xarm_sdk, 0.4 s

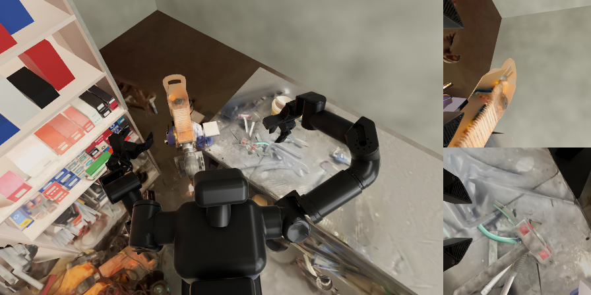R 462 -295 132, 4 15 -99, 93 37 9, 48. L 483 334 216, 93 -27 -26, -28 -96 -1, 103. Camera -160 1 1185, 48 -3 -88, -5 -100 0
right.set_servo_cartesian([462.5, -294.8, 131.9, 174.5, -7.3, 112.3])
right.set_gripper_position(394)
left.set_servo_cartesian([482.6, 333.7, 215.9, -178.3, -74.9, -17.9])
left.set_gripper_position(850)

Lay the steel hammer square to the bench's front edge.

right.set_servo_cartesian([497.1, -242.8, 134.9, 176.6, -8.9, 143.1])
right.set_gripper_position(401)
